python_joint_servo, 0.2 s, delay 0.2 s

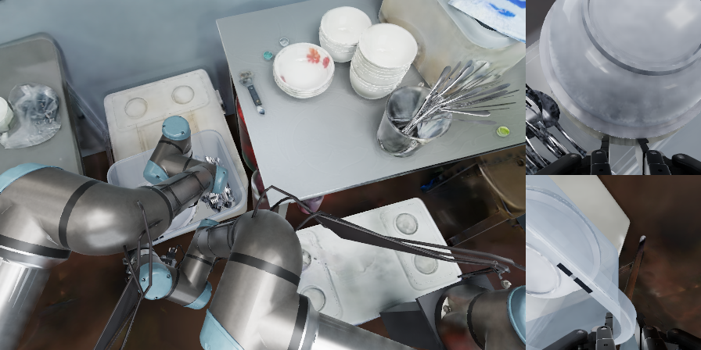R joints 141 -5 68 -192 -104 -9, 473 301 -273, 57 33 -75, -73 62 -29, 26. L joints 54 -7 62 -139 -83 1, 686 111 -357, 1 15 -99, 60 79 13, 30. Camera 148 -4 756, 37 -13 -92, -32 -95 0
right.servo_j([2.465, -0.081, 1.179, -3.347, -1.819, -0.162])
right.gripper.move(0.026)
left.servo_j([0.945, -0.129, 1.079, -2.431, -1.447, 0.020])
left.gripper.move(0.030)

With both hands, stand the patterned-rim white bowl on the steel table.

right.servo_j([2.463, -0.082, 1.181, -3.349, -1.823, -0.163])
right.gripper.move(0.000)
left.servo_j([0.817, -0.140, 1.088, -2.274, -1.097, -0.149])
